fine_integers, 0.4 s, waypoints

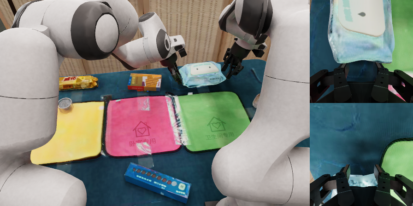R 604 -369 68, -1 28 -96, -100 -7 -1, 47. L 590 -147 66, 2 -41 -91, -100 -7 1, 47. Camera -183 -1 771, 66 -3 -75, -7 -100 -2
60402,-36875,6784,-21405,19951,2937,4670,59026,-14692,6641,20631,-19139,4321,4668

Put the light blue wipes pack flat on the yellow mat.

57801,-30385,8843,-21423,19819,3215,4692,56608,-10299,8994,20585,-19042,4531,4629
